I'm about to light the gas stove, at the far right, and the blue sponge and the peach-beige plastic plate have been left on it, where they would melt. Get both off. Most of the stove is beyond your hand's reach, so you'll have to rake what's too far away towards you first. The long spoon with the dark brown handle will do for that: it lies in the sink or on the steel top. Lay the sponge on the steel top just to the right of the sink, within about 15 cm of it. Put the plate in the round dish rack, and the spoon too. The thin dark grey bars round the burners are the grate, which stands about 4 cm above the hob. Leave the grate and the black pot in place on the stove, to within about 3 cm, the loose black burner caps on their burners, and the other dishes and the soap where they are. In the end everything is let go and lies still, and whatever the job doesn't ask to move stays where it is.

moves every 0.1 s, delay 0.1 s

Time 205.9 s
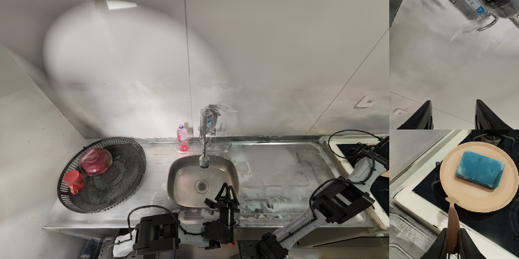C548 R699666350571554545554500416011 L529671318517487598439421500039

hold
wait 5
R501500500
R501498500
R502494500
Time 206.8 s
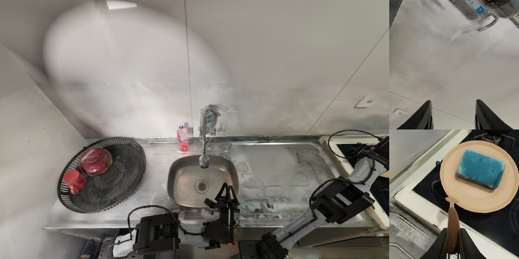C548 R699666350571555545554499416011 L529671318517487598439421500039

R504491500
R505489501
R507488502
R506484502
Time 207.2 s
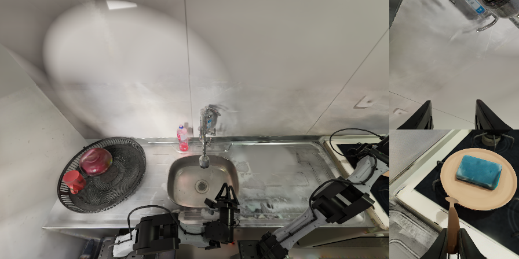C548 R698663349569557545554499416011 L529671318517487598439421500039

R506481501
R506479501502501497490
R507478501502501496490
R509486501502501496490
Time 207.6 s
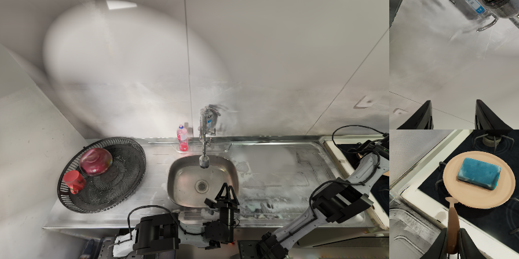C548 R696658349568558545555500416011 L529671318517487598439421500039

R511492502502501496490
R512498502502501496490
R513497503502501496490
R513495503503501495490
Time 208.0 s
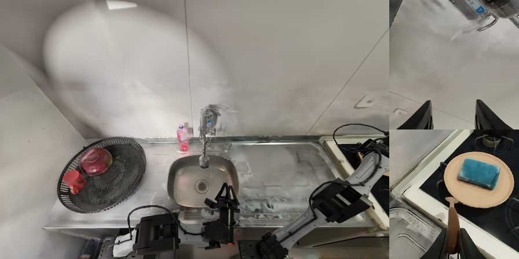C548 R695656348567559545555500417011 L529671318517487598439421500039

R514495503503501495490
R513494502503501495490
R511492502503501495490
R508491500502501495490
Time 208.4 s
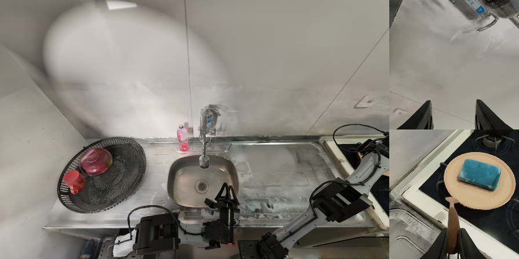C548 R697657349568558545555500417011 L529671318517487598439421500039

R504490500502501496490
R502493499
R500496498
R499499498
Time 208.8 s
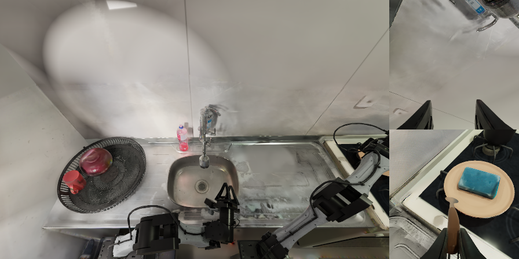C548 R698655350570554546555500417011 L529671318517487598439421500039

R499500498
R498500498
R498500498
R498500498
R498500498
R499499498
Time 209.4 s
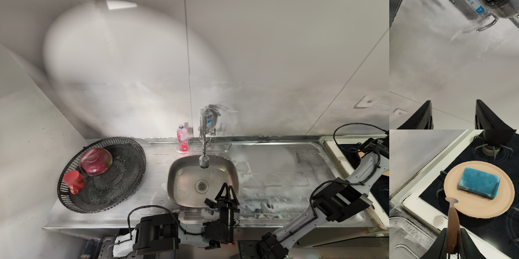C548 R698656350570555546555500417011 L529671318517487598439421500039

R499497498
R499495499
R499495499
R496493497 L500500500501500503500
R492490496 L500500501501500505500
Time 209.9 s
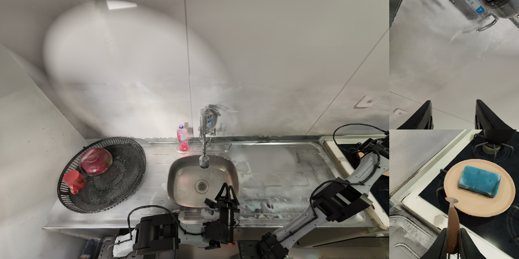C548 R698656350570555546555500417011 L529671318517487598439421500039

R484488497500499501490 L500499502503501510500
R478486499501499502490 L501498502504502514500
R469488504502498505490 L501497503507503520500
R461493510502497507490 L501494504508504524500
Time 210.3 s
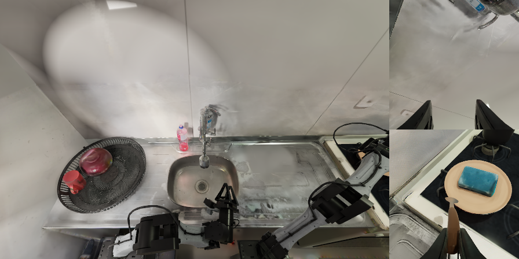C548 R695652348570555546555500417011 L529672318518487597446416499039

R454498518502495509490 L501491505509504525500
R451503522502494511490 L501488505509504524500
R461505518502495510490 L502486503508504519500
R462508517502496511490 L502487502508504518500
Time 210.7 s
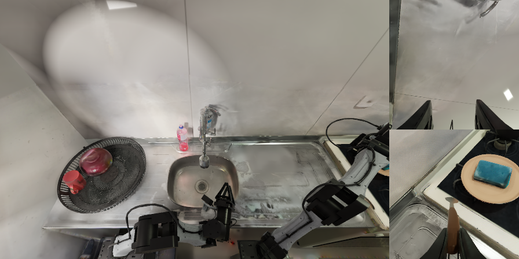C548 R682649352565557550559504419011 L528673319524486596467406494039

R460510517502496512490 L501489502508504519500
R461511517502496512490 L501490502508503518500
R457509518502494512490 L500490502508503519500
R455507517502494512490 L501490502509503519500
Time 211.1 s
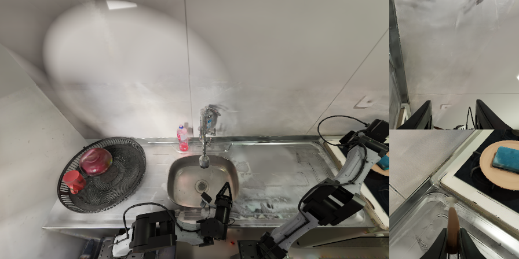C548 R671650357558562553561511421011 L528673319530485594484402489039

R459507514502495511490 L500490502508503518500
R455508513501495512490 L500490502509503518500
R453509513501495513490 L500490502509503519500
R457509511500496512490 L500491501509503517500
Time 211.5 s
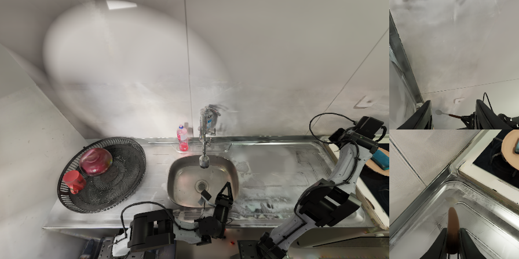C548 R660650361550565557563517425011 L528673320535484592501402483039

R455510510500496512490 L499491501509503518500
R453510508500496513490 L499492501510503519500
R457511506499496513490 L499491501509503517500
R455509506499496513490 L499491501509503517500
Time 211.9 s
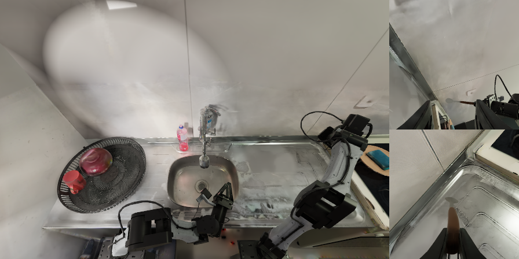C548 R647651364542569559565523427011 L527673320540484590518405475039

R453510505499496513490 L499492501510503518500
R455512503498496513490 L499493500509503517500
R453511502498496513490 L499493500510503517500
R453510500498496513490 L499493500511503518500
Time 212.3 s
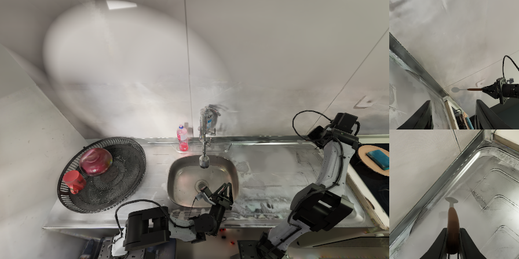C548 R634652365533572561565529430011 L527673320545484588533411467039

R456511499498496512490 L499493500510503516500
R454512498497496513490 L498493500510503517500
R453512497496496514490 L498493499511504518500
R456512496496497513490 L498493499510503516500
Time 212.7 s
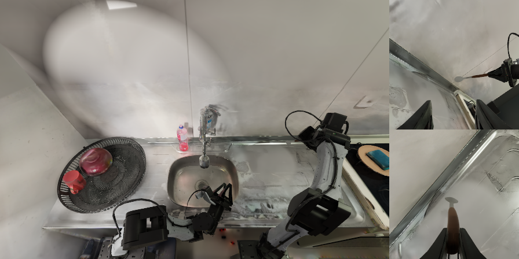C548 R622653365524575561565534432011 L527674320550485585546421459039

R454513493495496513490 L498494499511503516500
R452513491495497513490 L498495499512504517500
R456512491495497513490 L497496499511503516500
R455512489494497513490 L497494499511503516500
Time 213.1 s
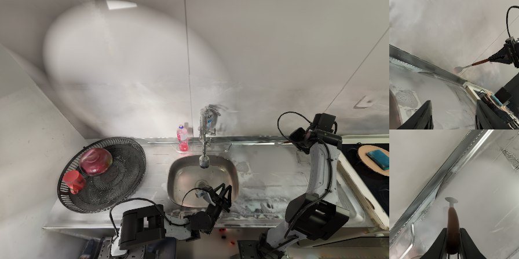C548 R609654363515578560564539434011 L526675320555486582557434451039

R454513487494497513490 L497493498512504516500
R458515486493497513490 L497494498511504515500
R456514484493497513490 L497495498512504515500
R456513483492497513490 L497496498513504516500
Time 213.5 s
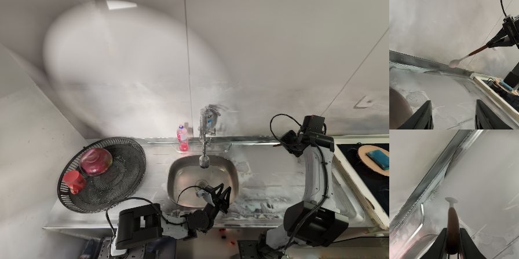C548 R598655360507581559563542434011 L525675320560488579564447444039

R459514483492497512490 L497496497512503514500
R457514480491497512490 L496496497512503515500
R457515478491498513490 L496495497513504515500
R460515479491498512490 L495495498512504514500
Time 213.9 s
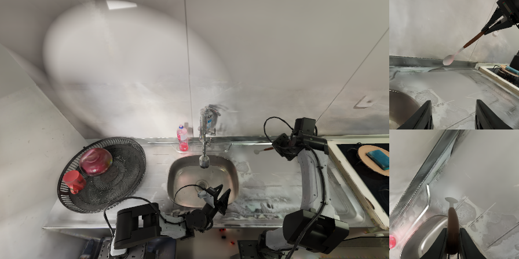C548 R585657355498583555561545435011 L525677319565490575569466436039

R460514476490498512490 L495495498513504514500
R459514474489498512490 L495496497513504514500
R462514475489498511490 L495496496512504513500
R462515472488498511490 L495496496513504513500
